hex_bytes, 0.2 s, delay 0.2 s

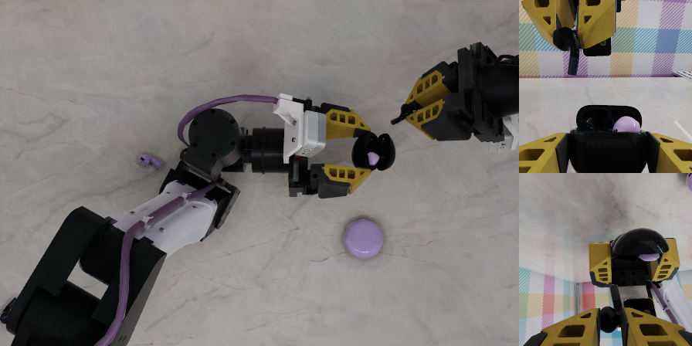R 178 631 263, -74 67 3, -9 -7 -99, 15. L 126 696 234, 100 -7 -5, -5 -4 -100, 49. Camera 780, 0 96 29, 100 0 0

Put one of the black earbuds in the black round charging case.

8088058477E7808816FF67FB7FF800800800800EF0
